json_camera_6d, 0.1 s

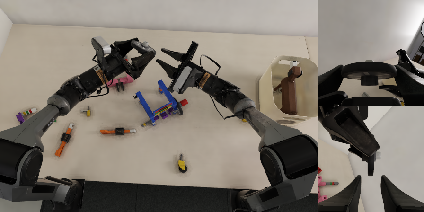R 11 -148 688, -84 -53 16, 43 -81 -41, 29. L -49 -169 671, 80 -56 21, 56 59 -58, 79. Camera 878, 0 -37 -93
{"right": {"position": [0.011, -0.148, 0.688], "rotation": [-0.341, 0.273, -0.899, 0.430, -0.805, -0.408], "gripper": 0.029}, "left": {"position": [-0.049, -0.169, 0.671], "rotation": [-0.201, -0.580, -0.789, 0.559, 0.594, -0.578], "gripper": 0.079}}

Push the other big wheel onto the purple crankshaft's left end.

{"right": {"position": [0.006, -0.152, 0.690], "rotation": [-0.340, 0.277, -0.899, 0.428, -0.805, -0.410], "gripper": 0.028}, "left": {"position": [-0.049, -0.169, 0.671], "rotation": [-0.201, -0.580, -0.789, 0.559, 0.593, -0.579], "gripper": 0.039}}
